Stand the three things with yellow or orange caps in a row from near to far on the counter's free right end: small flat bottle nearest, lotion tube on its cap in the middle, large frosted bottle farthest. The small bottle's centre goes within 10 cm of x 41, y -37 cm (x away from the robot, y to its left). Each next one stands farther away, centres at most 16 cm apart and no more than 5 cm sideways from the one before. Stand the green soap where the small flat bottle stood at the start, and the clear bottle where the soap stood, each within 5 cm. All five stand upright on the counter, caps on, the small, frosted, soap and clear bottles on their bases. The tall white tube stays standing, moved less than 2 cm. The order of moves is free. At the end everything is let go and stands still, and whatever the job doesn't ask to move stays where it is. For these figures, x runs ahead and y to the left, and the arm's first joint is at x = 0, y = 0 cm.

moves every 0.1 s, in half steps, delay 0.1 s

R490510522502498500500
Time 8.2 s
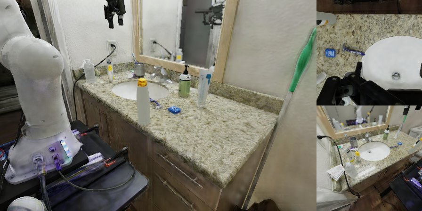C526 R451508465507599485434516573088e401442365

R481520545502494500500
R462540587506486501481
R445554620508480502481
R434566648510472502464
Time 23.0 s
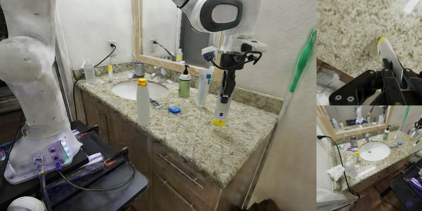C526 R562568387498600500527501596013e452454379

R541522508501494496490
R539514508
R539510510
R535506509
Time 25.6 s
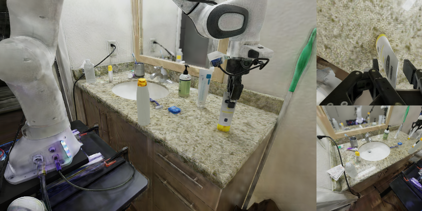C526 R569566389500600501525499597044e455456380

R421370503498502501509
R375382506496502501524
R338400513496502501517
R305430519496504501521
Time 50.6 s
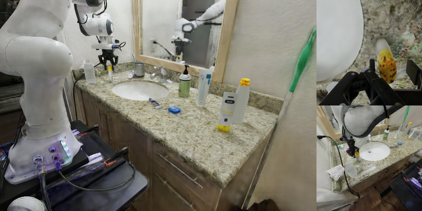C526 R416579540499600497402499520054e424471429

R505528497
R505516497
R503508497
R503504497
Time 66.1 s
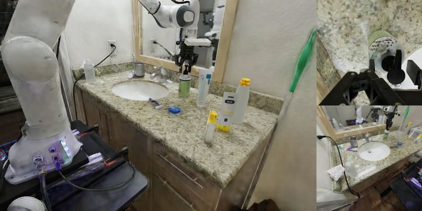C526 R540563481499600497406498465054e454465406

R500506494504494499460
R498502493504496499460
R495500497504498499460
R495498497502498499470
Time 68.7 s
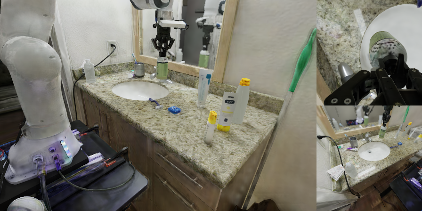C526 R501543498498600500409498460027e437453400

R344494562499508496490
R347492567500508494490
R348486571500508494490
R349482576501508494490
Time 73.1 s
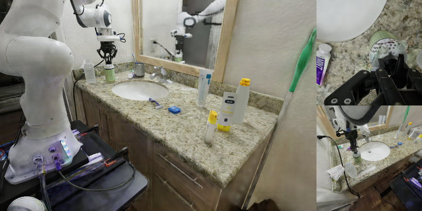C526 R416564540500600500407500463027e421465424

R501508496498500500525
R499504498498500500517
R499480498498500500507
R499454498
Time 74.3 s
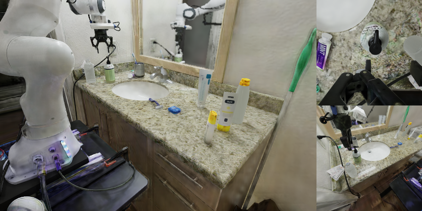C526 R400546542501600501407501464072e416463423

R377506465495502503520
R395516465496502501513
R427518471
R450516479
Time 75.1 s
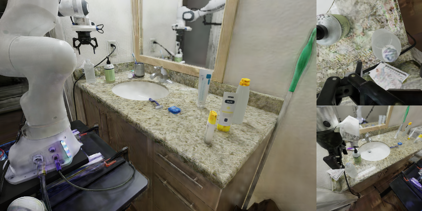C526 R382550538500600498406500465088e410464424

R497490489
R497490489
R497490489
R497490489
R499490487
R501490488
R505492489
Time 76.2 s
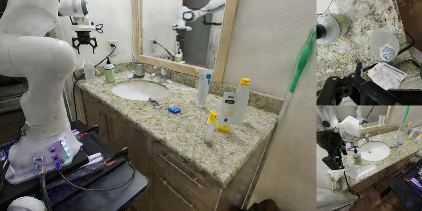C526 R381550538500600499406499465088e410464423

R502494492
R501498496
hold
hold
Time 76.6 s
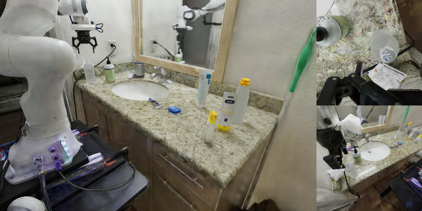C526 R382549537500600499406500465088e411463422

hold
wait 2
R498518500
R498538500
R499564498
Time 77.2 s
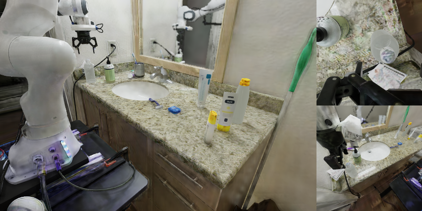C526 R382551537500600499406500465088e411463422

R499584498
R500592500
R499594504
R500582506
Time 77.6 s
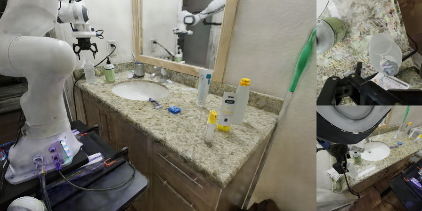C526 R381562535500600499407500464088e411464424

R502570507
R502552509
R504540509
R504524509
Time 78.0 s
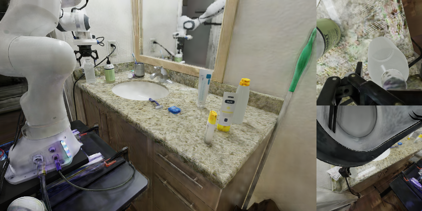C526 R381571535500600499407499464088e412466426

R504516509
R503510511
R503510511
R504510509
R504510509
R504512509500502500460
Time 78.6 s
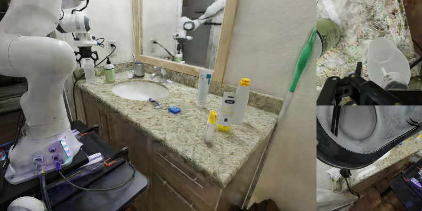C526 R381571535500600499407499464087e412466426

R504512509500502500460
R504512509500500500460
R504512509500500498460
R504512509500500500460
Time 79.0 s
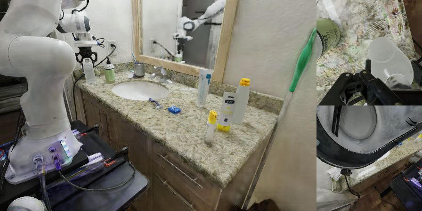C526 R381571535499600499407499464063e412466426

R504512509500500500460
R504512509500500500460
R504512509500500500460
R504512509
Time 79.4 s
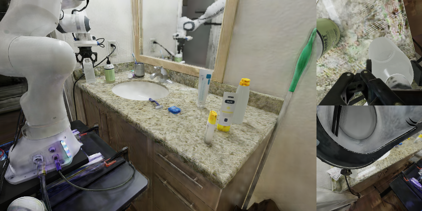C526 R381571535499600499407499464063e412466426

R502512509
R502512509
R502512507
R502512507
R500512506
R500512506
R500488506
R500464506
R511432497
R520400486
R554384448
R582376411
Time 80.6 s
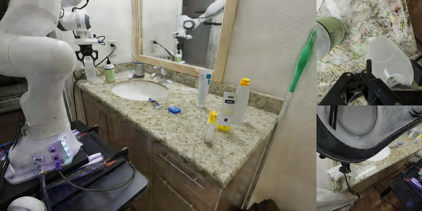C526 R385565536501600501406501466062e413463422

R612394382
R632416360496496501490
R649444360496496501490
R653462367
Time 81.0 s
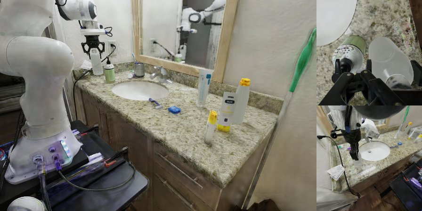C526 R405553523501600500406501466062e416453409

R658480387
R662488406
R662492421501496504490
R661492433503496505490
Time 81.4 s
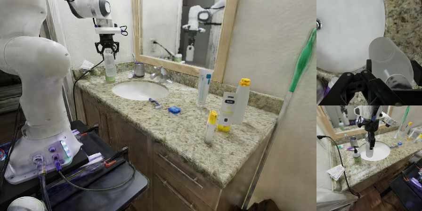C526 R436553508502600498406501466062e419448398

R659488441503496505490
R656484444503496505490
R656478446504496507490
R657474451504496507490
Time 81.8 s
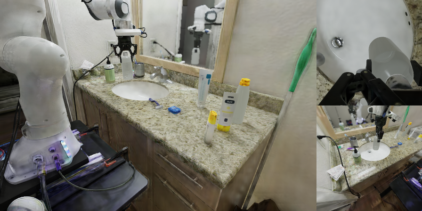C526 R461554500502600497406501467062e423447395

R658468455505494505490
R660464462505494505490
R660462470505494505490
R663464475504494507490
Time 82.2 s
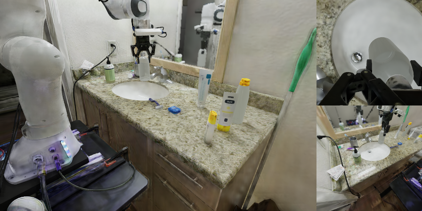C526 R491552489504600498406503467062e429448394

R664470477502494509490
R668476478501496511490
R667492482501496511490
R669506485501494511490
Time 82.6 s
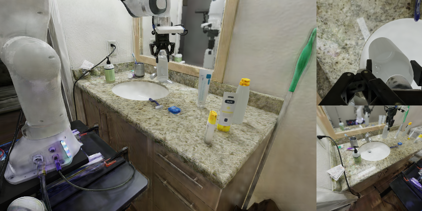C526 R518550481504600498406503467062e439452396

R650532492501494511490
R632552498502494509490
R593566509502494509490
R562574518504494509490
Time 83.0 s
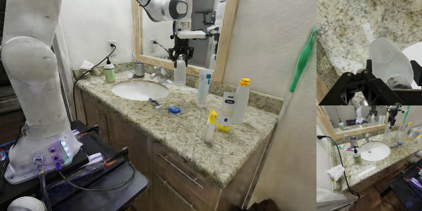C526 R536558476503600497406501467062e449459400

R532562527504494507490
R516548529507494506490
R507528529507494504490
R504512526507496504490
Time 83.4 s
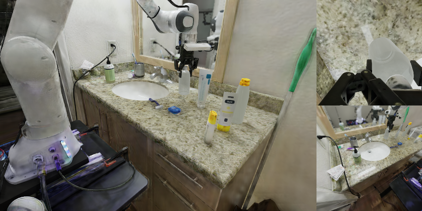C526 R540571477501600496406500466062e455464403

R502502523507496504490
R500500523505496503490
R500498523505496503490
R500498523505496503490
R500498523505496503490
R500498523505496503490
R500498523505496503490
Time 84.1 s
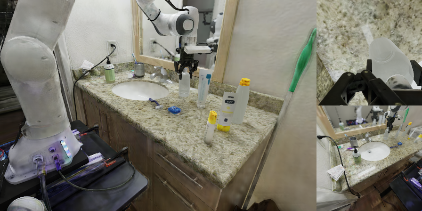C526 R541572477501600497406500466062e456465404

R499498520505496503490
R498498516
R498498510
R496498507
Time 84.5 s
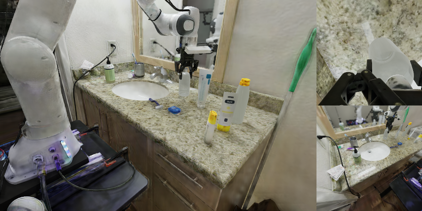C526 R541572479500600498406500465061e456466404

R496498507
R497498505
R497498503
R498498501
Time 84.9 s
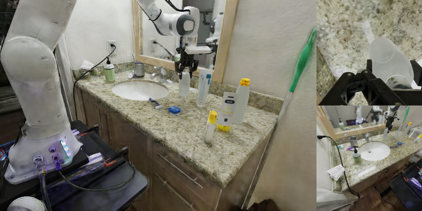C526 R541572480500600499407500464061e456466405

R496498501
R496498499
R496498499
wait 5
R498498500500500500528
R498496500500500500528
R498496500500500500528
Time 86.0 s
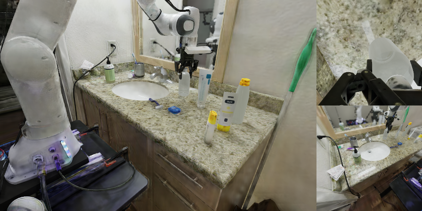C526 R541572480500600499407500464073e456466405

R499496498500500500520
R499474496500500500510
R499452496
R498410493
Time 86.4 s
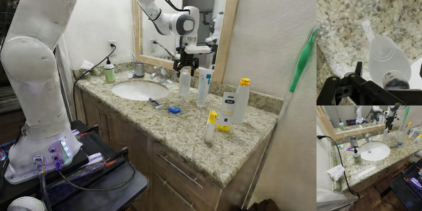C526 R541569481500600500407500464089e455465404

R494376490
R493364488
R491366485
R491396485
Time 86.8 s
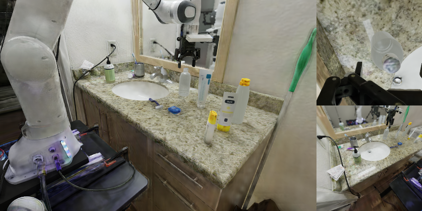C526 R541551481501600500407501464089e453463403

R493426486
R495462486
R497484487
R499496487
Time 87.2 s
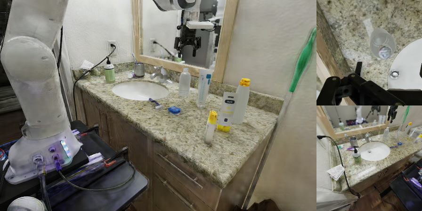C526 R541544481501600500407501464089e452461401

R499498487
R499498487
R499498487
R499498487
R499498487
R499498487
R501496488
R500496490
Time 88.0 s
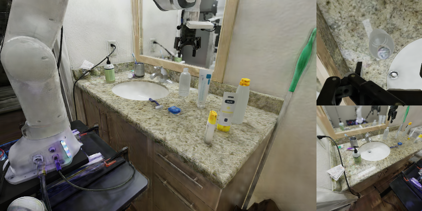C526 R541544480500600499407500464089e452461401

R502496492
R499496496
R499496496
R499496496
R499496496
R499496496
R499496496
R499496498
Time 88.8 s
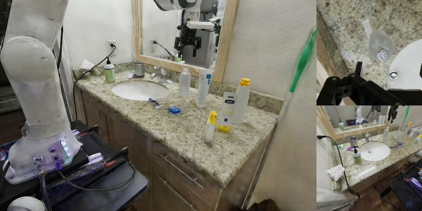C526 R541544480500600499407499464089e452461401

R499496498
hold
hold
hold
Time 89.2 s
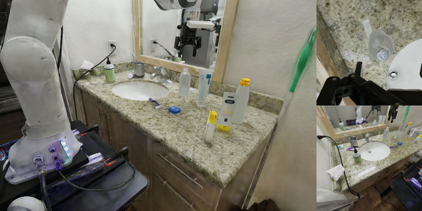C526 R541543480500600500407499464089e452461401

hold
hold
hold
hold
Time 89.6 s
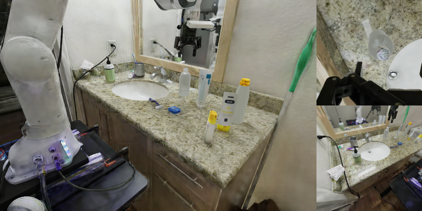C526 R541543480500600500407499464089e452461401

hold
hold
hold
hold
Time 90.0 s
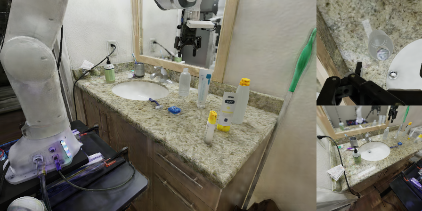C526 R541543480500600500407499464089e452461401

hold
hold
hold
hold
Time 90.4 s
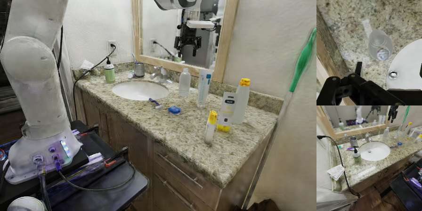C526 R541543480500600500407500464089e452461401

done
